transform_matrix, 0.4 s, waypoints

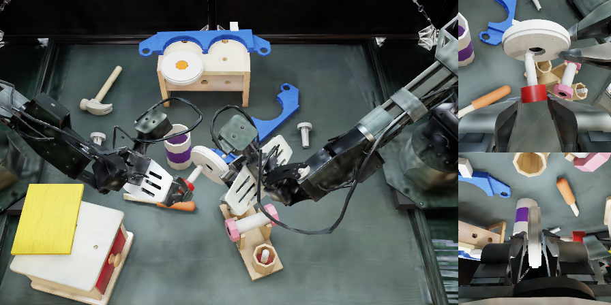R -80 -29 153, 51 53 -68, -76 64 -6, 16. L -111 56 135, 19 -63 -75, -61 -68 42, 30. Camera -500 -11 857, 55 -3 -84, -2 -100 2
right matrix: -0.400 -0.765 0.505 -0.080 -0.551 0.641 0.534 -0.029 -0.733 -0.065 -0.678 0.153; gripper: 0.016
left matrix: 0.773 -0.605 0.190 -0.111 -0.374 -0.676 -0.634 0.056 0.512 0.419 -0.749 0.135; gripper: 0.030

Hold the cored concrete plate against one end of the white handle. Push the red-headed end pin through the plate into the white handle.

right matrix: -0.362 -0.774 0.520 -0.080 -0.573 0.625 0.531 -0.029 -0.735 -0.105 -0.669 0.153; gripper: 0.000
left matrix: 0.773 -0.617 0.152 -0.113 -0.360 -0.622 -0.695 0.054 0.523 0.482 -0.703 0.133; gripper: 0.016
